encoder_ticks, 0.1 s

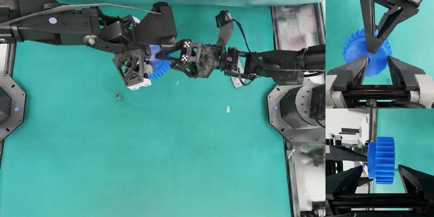R joints -14 -4 52 -2 -29 83, 101 -44 157, 21 92 -34, 8 -36 -93, 65. L joints 10 7 9 0 47 0, 86 0 172, 8 -45 -89, -98 -17 0, 35. Camera -127 -8 691, 18 -5 -98, 0 -100 5
1887,2006,2639,2029,1723,2989,65,2163,2125,2148,2043,2586,2053,35

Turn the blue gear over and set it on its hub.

1891,2021,2627,2042,1723,2987,25,2163,2125,2148,2043,2586,2053,0
